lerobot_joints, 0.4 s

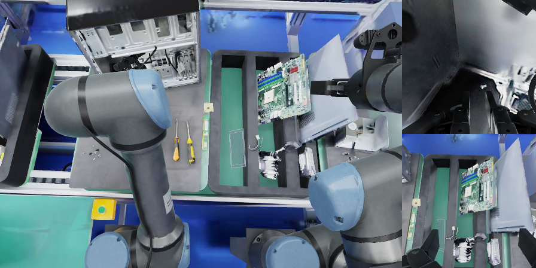R joints -72 -53 -111 -78 83 14, 370 -289 443, 48 2 -87, 3 -100 -1, 88. L joints -81 -131 -122 31 113 -19, 639 301 39, 62 49 -61, 61 -79 -1, 20. Camera 63 3 994, 33 0 -94, 2 -100 1
{"right_j1.pos": -72.0, "right_j2.pos": -53.1, "right_j3.pos": -110.9, "right_j4.pos": -77.7, "right_j5.pos": 82.5, "right_j6.pos": 13.7, "right_grip.pos": 100, "left_j1.pos": -80.6, "left_j2.pos": -130.8, "left_j3.pos": -122.1, "left_j4.pos": 31.2, "left_j5.pos": 112.7, "left_j6.pos": -19.2, "left_grip.pos": 23}

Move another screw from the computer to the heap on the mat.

{"right_j1.pos": -72.0, "right_j2.pos": -53.1, "right_j3.pos": -110.9, "right_j4.pos": -77.7, "right_j5.pos": 82.5, "right_j6.pos": 13.7, "right_grip.pos": 100, "left_j1.pos": -80.0, "left_j2.pos": -132.5, "left_j3.pos": -116.1, "left_j4.pos": 25.6, "left_j5.pos": 112.8, "left_j6.pos": -20.5, "left_grip.pos": 22}
